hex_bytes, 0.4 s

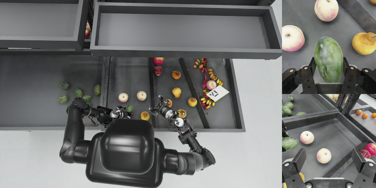R 94 1117 316, -62 41 67, 61 -28 74, 87. L -82 1287 277, 33 88 36, 79 -4 -61, 56. Camera 1406, 2 95 31, 100 -2 0

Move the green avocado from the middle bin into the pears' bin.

7815F8814ABA54A57900093494475671B831D4DD1E
